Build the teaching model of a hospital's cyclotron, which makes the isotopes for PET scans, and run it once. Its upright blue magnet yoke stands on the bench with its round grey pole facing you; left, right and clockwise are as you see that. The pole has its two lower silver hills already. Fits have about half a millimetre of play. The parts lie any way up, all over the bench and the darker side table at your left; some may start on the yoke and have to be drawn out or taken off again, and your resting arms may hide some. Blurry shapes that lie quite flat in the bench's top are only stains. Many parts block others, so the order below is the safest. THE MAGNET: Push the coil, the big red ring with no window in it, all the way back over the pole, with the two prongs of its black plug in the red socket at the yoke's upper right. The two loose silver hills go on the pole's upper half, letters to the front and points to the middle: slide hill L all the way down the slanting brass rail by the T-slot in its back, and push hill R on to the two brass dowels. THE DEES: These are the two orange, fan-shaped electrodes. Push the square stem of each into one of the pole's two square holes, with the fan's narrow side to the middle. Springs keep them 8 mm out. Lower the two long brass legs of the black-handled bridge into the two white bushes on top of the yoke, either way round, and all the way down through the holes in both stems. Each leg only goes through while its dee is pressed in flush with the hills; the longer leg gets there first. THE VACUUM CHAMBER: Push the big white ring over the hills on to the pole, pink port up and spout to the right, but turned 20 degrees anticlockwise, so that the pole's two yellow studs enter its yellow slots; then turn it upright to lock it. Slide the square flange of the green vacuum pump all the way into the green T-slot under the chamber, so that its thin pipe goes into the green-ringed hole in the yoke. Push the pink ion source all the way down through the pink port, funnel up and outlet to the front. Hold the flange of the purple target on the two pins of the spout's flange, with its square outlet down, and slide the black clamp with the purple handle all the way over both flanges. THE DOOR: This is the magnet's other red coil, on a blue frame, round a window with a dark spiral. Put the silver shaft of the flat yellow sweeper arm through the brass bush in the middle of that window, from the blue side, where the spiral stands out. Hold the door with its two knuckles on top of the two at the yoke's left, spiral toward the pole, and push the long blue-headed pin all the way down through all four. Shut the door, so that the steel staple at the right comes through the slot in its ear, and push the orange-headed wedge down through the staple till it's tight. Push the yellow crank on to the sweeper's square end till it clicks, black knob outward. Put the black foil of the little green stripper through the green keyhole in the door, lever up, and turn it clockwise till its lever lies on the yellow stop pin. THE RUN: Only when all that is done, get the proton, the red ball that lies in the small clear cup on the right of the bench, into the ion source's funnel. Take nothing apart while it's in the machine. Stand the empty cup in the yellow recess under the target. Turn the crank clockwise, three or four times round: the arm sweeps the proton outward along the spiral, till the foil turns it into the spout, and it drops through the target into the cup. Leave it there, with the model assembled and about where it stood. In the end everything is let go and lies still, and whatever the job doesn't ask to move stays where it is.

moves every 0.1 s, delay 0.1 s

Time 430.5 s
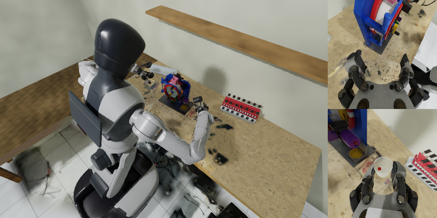C550 R575748469505542591593465511047e541701344 L477732526582553480489482402099e359684500

R481474521497494489500
R481475522498494489500
R479475523498495490500
R479476522498495491500
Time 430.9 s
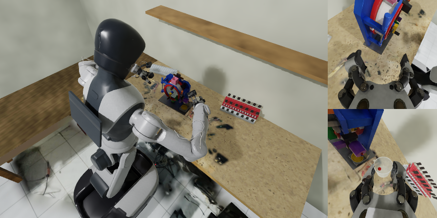C550 R568740477505547588585452520047e543699347 L477732526582553480489482402099e359684500

R478475522498495491500
R479476522498495491500
R477475523498495491500
R478475522498496491500
